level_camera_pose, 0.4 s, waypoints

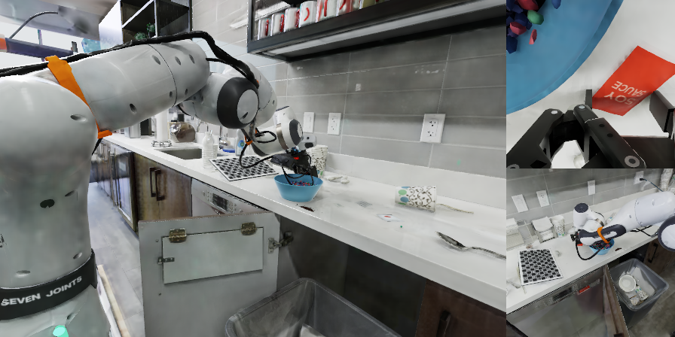R 247 279 1030, 41 89 21, -46 0 89, 60. Camera 290, 1 21 98, 100 -3 0
R562570508541589521454500589060

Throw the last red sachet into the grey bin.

R561570508546587517464500593059
